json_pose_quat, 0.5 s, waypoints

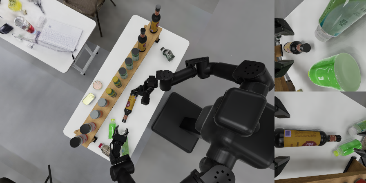R 453 86 95, 24 54 -81, 91 17 38, 86. L 426 338 98, 23 -68 -70, 97 18 15, 59. Camera 397 176 1124, 7 -12 -99, -86 -51 0
{"right": {"position": [0.453, 0.086, 0.095], "rotation": [0.071, -0.569, -0.761, -0.303], "gripper": 0.086}, "left": {"position": [0.426, 0.338, 0.098], "rotation": [0.338, 0.610, 0.690, -0.193], "gripper": 0.059}}

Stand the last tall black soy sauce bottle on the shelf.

{"right": {"position": [0.472, 0.134, 0.028], "rotation": [0.075, -0.569, -0.761, -0.303]}, "left": {"position": [0.446, 0.279, 0.040], "rotation": [0.335, 0.611, 0.691, -0.194]}}
